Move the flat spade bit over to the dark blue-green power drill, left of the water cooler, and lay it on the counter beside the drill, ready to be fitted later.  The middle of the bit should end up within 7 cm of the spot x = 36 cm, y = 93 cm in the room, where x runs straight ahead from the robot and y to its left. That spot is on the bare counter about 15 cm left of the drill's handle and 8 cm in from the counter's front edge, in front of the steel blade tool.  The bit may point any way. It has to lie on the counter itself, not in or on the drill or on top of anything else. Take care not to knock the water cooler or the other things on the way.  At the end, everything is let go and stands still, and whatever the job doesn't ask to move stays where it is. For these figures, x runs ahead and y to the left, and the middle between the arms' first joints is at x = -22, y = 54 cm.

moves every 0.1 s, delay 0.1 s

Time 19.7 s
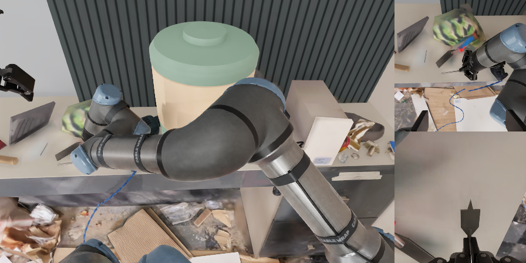C543 R405687414456590500520510403005 L406589368500588547600498504087

R499504504
R500502502
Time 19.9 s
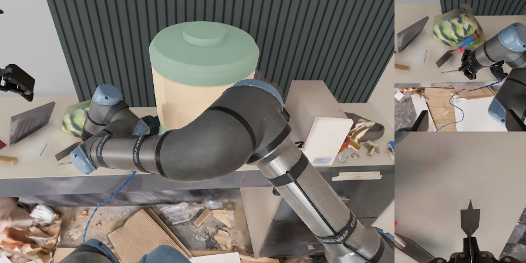C543 R404688415456590500520510403005 L406589368500588547600498504087

R500502502
R500502501
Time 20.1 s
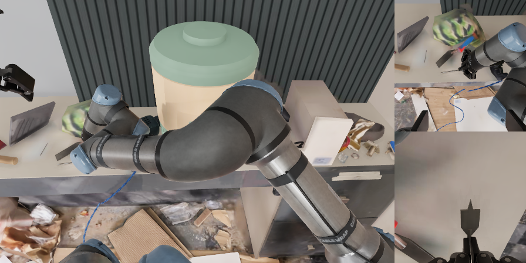C543 R404688415456590500521510403005 L406589368500588547600498504087

R500502501
R501501501
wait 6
R500502501
R500503500
R499504500
R499504500
R499504500
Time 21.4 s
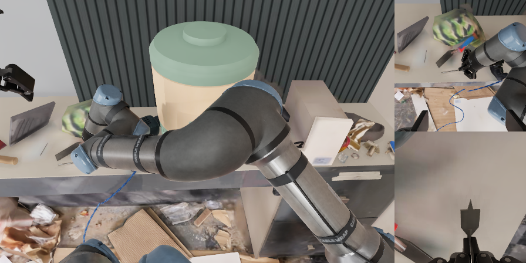C543 R404689415456590500521510403005 L406589368500588547600498504087

R499504500
R499504500
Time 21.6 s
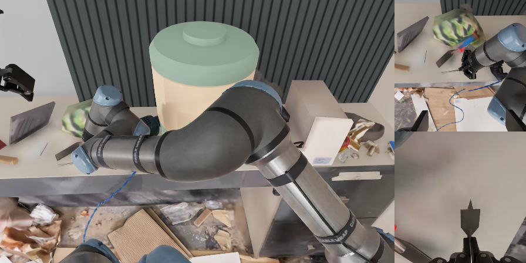C543 R404689415456590500521510403005 L406589368500588547600498504087

R499504500
R499504500
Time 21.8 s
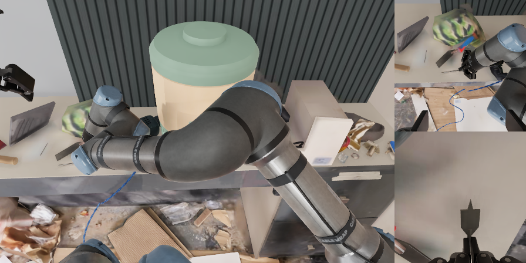C543 R404690415456590500521510403005 L406589368500588547600498504087

R499504500
R499504500
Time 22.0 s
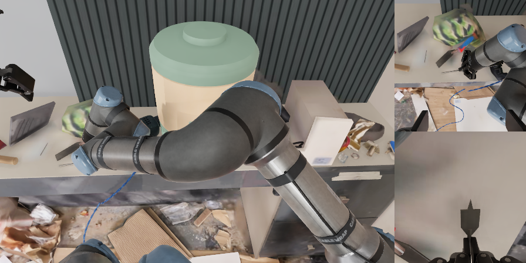C543 R404690415456590500521510403005 L406589368500588547600498504087

R499504500
R500505500
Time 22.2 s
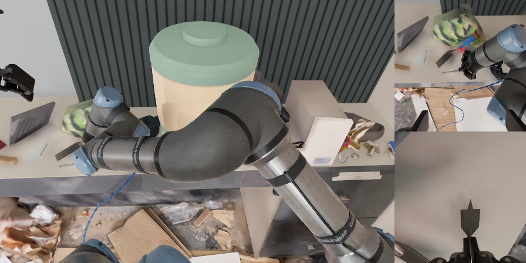C543 R404691415456590500521510403005 L406589368500588547600498504087

R500500500
hold
